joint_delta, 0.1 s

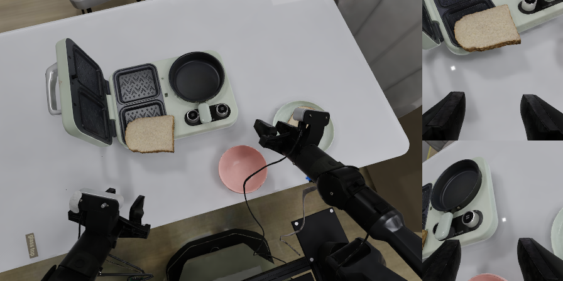R joints 16 67 -33 22 2 14, 331 -204 167, 81 22 -55, -10 -87 -49, 49. L joints -33 58 -38 13 31 -14, 247 154 177, 63 -28 -73, -46 -88 -6, 49. Camera 146 -15 763, 30 -7 -95, -25 -97 -1

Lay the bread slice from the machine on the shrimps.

R577542501549441558501 L535440535342442684501
